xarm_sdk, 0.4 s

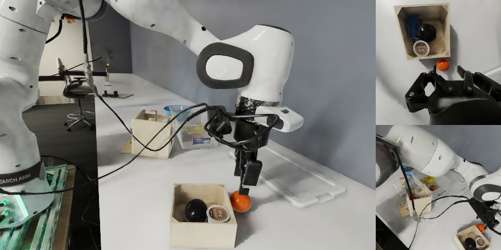R 526 -333 77, -2 6 -100, 47 88 4, 67. Camera 225 -662 366, 40 86 -32, 91 -41 3
arm.set_servo_cartesian([525.6, -333.2, 77.0, 177.6, -2.8, 152.0])
arm.set_gripper_position(655)

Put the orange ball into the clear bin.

arm.set_servo_cartesian([529.0, -343.3, 75.2, 177.9, -2.9, 152.1])
arm.set_gripper_position(646)
